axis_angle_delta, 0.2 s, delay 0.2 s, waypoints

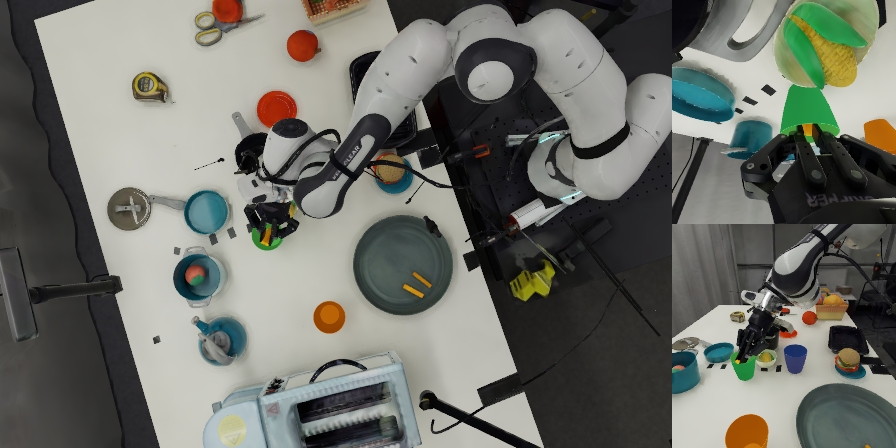R 722 -67 70, 41 49 -77, -77 64 0, 20. Camera 586 53 1369, -3 -8 -100, -95 32 0

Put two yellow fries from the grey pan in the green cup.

position: -0.1 -0.1 0.5; rotation: -0.12 0.89 -0.43 0.5; gripper: 2.7
